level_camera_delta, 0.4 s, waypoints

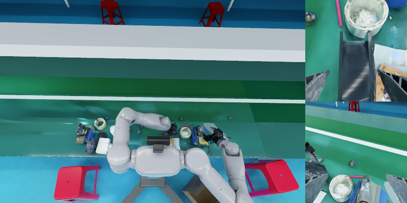R 440 1140 374, -31 57 76, 93 1 38, 82. L 192 1341 431, 36 93 8, 22 0 -98, 75. Camera 1436, 2 88 48, 100 -2 0

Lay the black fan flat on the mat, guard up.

L500504498500500500501
